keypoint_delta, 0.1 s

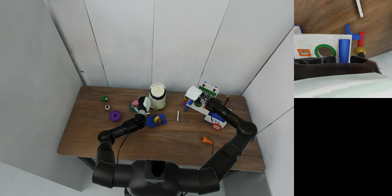R 323 1017 692, 17 96 23, -84 2 54, 30, tips -42 130 170, -41 184 164, -32 123 100, -54 126 97, -74 129 93. L -74 1091 695, -65 60 47, 62 5 78, 43, tips 12 121 181, 13 186 175, 16 127 110, 35 129 106, 53 131 102. Camera 1165, 0 82 57, 100 0 0

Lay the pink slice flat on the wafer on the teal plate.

R500500500505500497495501503t500500500i500500500m500500500 L505525502459469477512475544i500500500
